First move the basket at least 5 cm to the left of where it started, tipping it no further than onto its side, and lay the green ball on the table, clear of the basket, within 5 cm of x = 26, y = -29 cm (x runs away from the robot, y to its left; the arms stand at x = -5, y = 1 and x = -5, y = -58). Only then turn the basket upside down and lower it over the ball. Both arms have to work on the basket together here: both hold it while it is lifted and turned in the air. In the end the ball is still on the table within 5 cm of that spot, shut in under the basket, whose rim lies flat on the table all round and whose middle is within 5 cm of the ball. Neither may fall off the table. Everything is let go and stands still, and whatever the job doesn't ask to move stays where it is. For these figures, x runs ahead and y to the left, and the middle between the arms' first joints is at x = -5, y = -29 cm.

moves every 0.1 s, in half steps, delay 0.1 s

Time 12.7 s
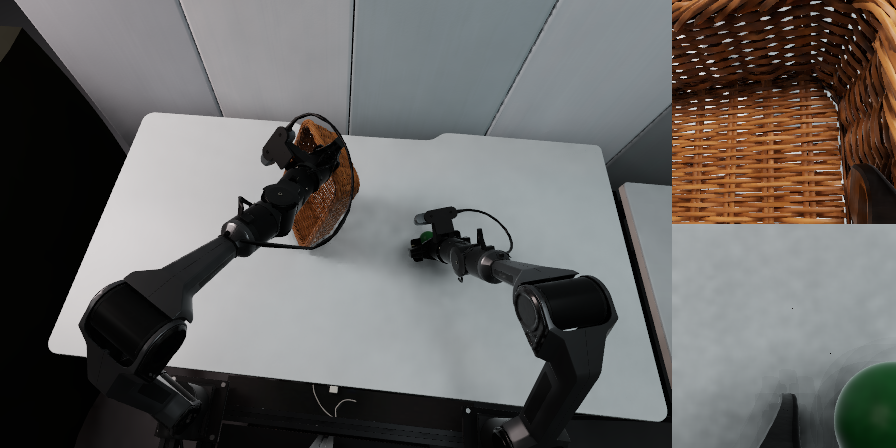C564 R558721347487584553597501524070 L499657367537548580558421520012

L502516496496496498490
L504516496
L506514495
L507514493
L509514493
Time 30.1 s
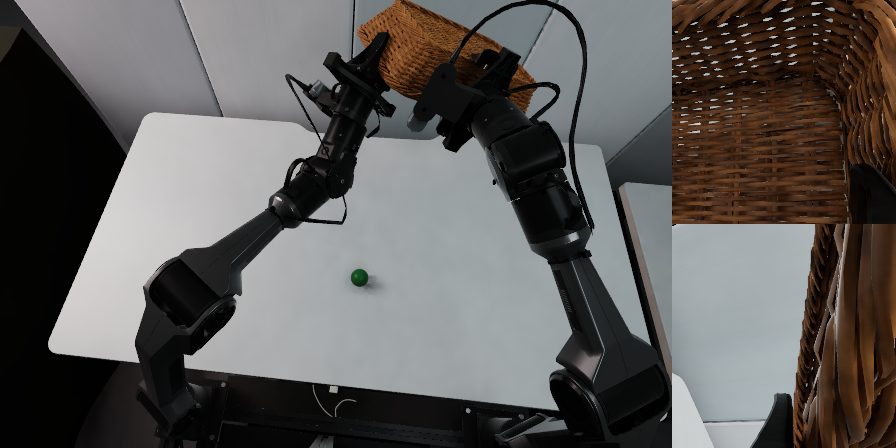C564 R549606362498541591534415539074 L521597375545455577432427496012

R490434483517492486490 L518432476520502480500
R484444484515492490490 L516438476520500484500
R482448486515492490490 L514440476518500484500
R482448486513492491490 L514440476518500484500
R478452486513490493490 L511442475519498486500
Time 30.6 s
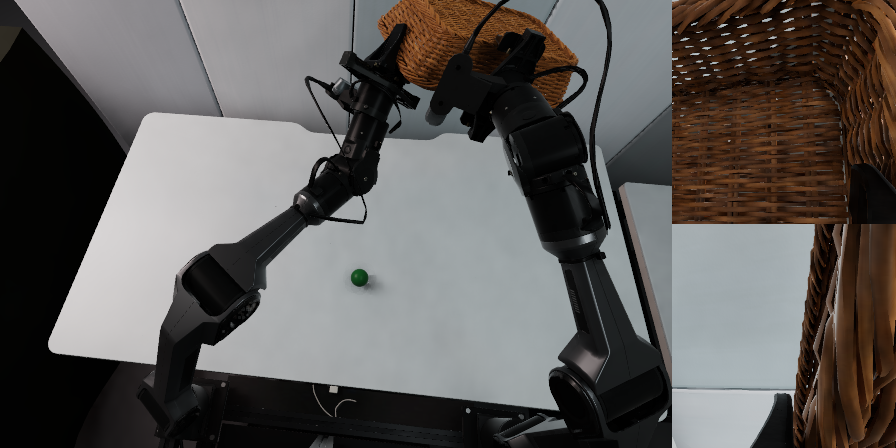C564 R556599361506537593523409535074 L527594375540445573422437496012

R476454486511490495490 L507444475517498488500
R474458487512490497490 L505444475517498490500
R472458485512490497490 L505444475517498492500
R472460487512490497490 L505446475517496492500
R470464487510488497490 L503448474515496494500
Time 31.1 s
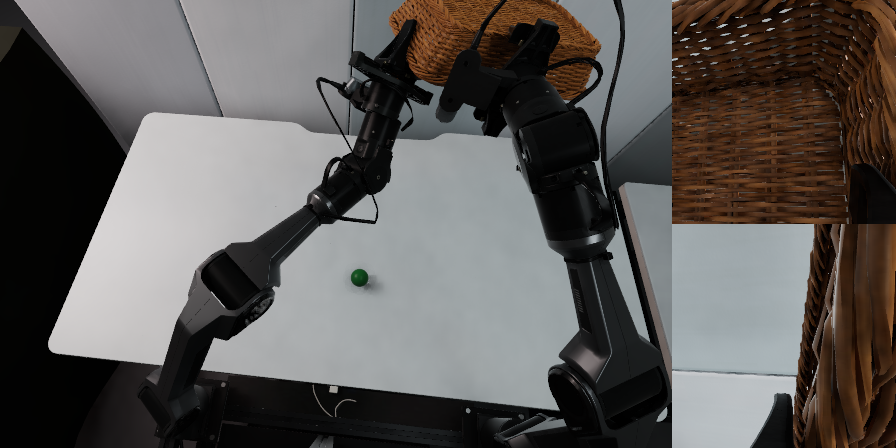C564 R559596361510534593517407532074 L530592375537441572417444497012

R466468488510488501490 L499450474516496496500
R462472488508488503490 L495450474516494498500
R459472488509488505490 L493450475516494500500
R459472488509488505490 L493450475514494500500
R459474488509486505490 L491452475514494500500
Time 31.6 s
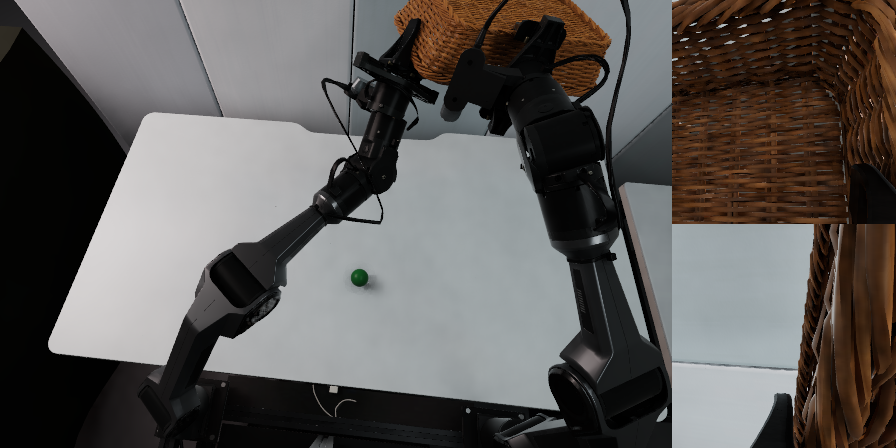C564 R561594361511534593515406532074 L532592375536440571416446497012

R459474488509486505490 L491452475514494502500
R461478490509488505490 L493456477514494502500
R463484492507490505490 L494464481510496501500
R465488492505490506490 L496468482510496501500
R465492494502490504490 L498472482508496503500
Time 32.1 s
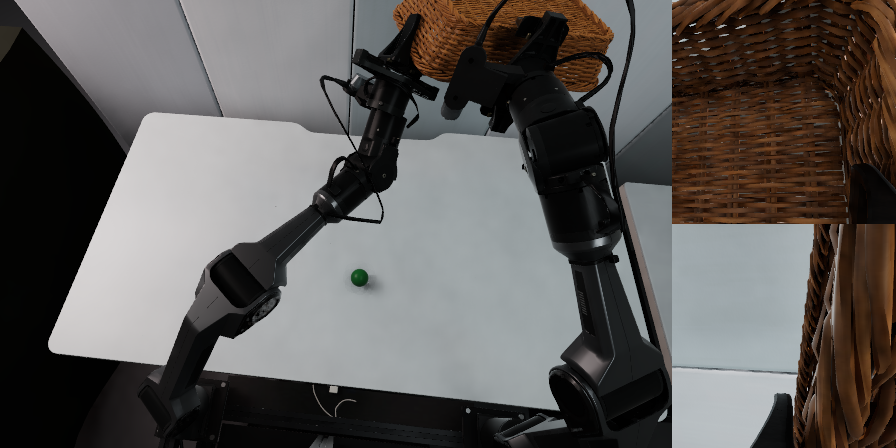C564 R560592360510531594514406530074 L531589374535438570416447494012

R465492494502490504490 L498472482508498503500
R467494494502490504490 L498476484508498503500
R467494494502490504490 L500476484506498503500
R467494494502490504490 L500476484506498503500
R469494495502492504490 L500478486506498503500
R469496495502492504490 L500478486506498503500
R469496495502492504490 L500478486506498501500
R469498495500492504490 L500480486506498501500
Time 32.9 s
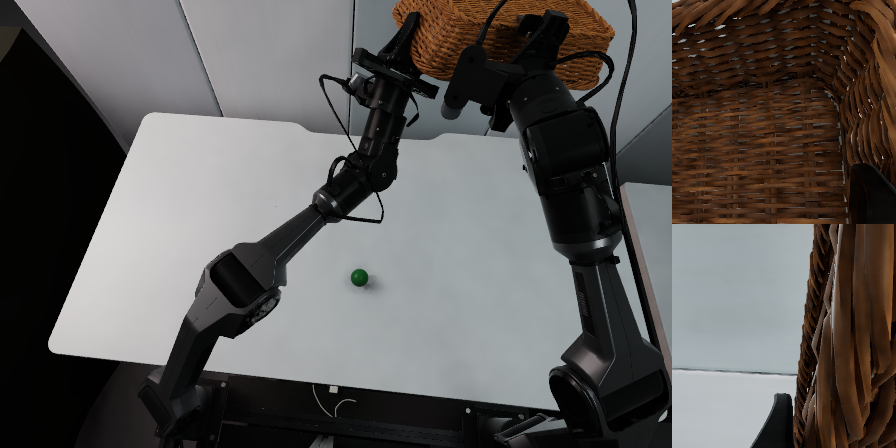C564 R560591360510531595514405529074 L530588374534437570416447493012

R469498495500492504490 L500480486506498503500
R469500495500492504490 L503484488506498503500
R472502497500492504490 L503484488
R472502497500492504490 L503484488
R472502497500492504490 L503486488
R472502497500492504490 L503486488
R472502497500492504490 L503486488
R472502497500492504490 L503484488
R472502497500492504490 L503484488
R472502497500492504490 L503486488
R472502497500492504490 L503486488
R472502497500492504490 L503486488504500504536
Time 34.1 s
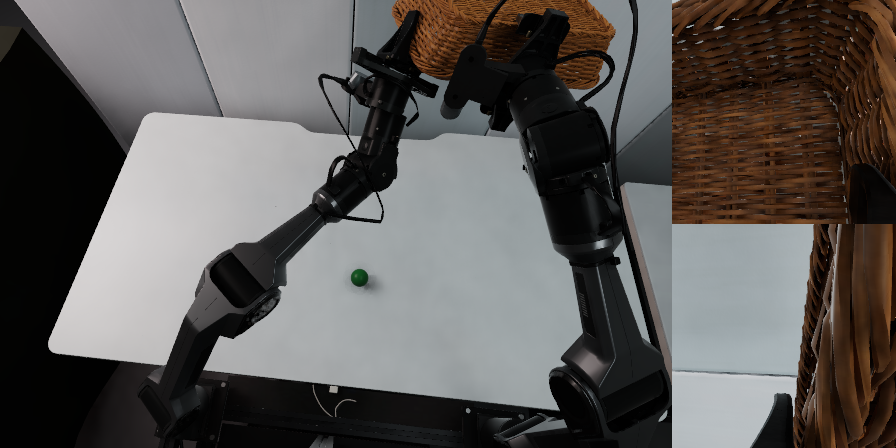C564 R559591360509530595514405529074 L530588374534436569415447492012

R472502497500492504490 L505486487504500504536
R482502498500494504490 L503486488504502502524
L501486490502502498505
R508494503 L499488492
R510492503 L497490494
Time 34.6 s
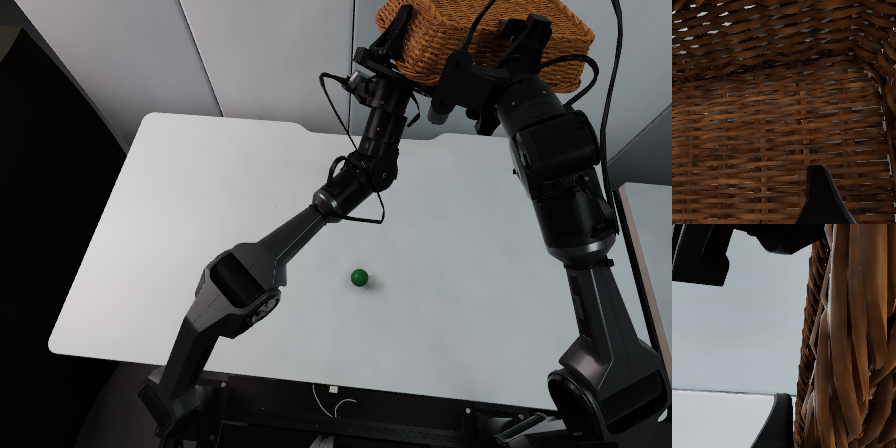C564 R554592359504532595515406531074 L531587373535436568417445490048

R510492503 L497490494
R510492503 L476508486498498500500
R510492503 L455528479496494504500
R510492503 L456528481498494502500
R512492503 L435524495500490504500
R514494500 L415522509499484506500
